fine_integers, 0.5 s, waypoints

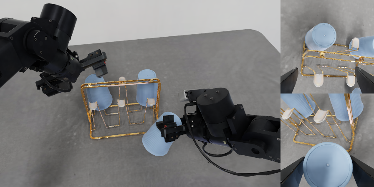R 274 -95 135, 64 45 -62, 27 -89 -37, 62. L 383 109 222, 47 -24 -85, 7 -95 30, 81. Camera -42 35 623, 66 -11 -74, -16 -99 0
27446,-9510,13533,-24767,-1588,-10150,6232,38306,10926,22238,27706,2006,6719,8131

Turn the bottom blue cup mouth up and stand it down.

27464,-8898,15273,-21867,1125,-8986,4814,31069,11476,24014,23630,4689,7493,8678
